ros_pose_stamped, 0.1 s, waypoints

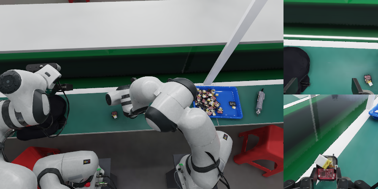R 516 -77 54, 47 -69 -55, -83 -55 -2, 35. L 347 371 386, 46 2 -89, 4 -100 0, 90. Camera -99 6 1113, 48 -3 -88, -6 -100 1
right_pose: {position: {x: 0.5165, y: -0.0767, z: 0.0539}, orientation: {x: 0.773, y: -0.419, z: 0.423, w: 0.217}}
right_gripper: {position: 0.0352}
left_pose: {position: {x: 0.3471, y: 0.3711, z: 0.3865}, orientation: {x: -0.971, y: -0.018, z: -0.238, w: 0.004}}
left_gripper: {position: 0.0896}

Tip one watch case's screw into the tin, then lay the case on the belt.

right_pose: {position: {x: 0.5342, y: -0.1083, z: 0.0611}, orientation: {x: 0.806, y: -0.403, z: 0.387, w: 0.193}}
right_gripper: {position: 0.0202}
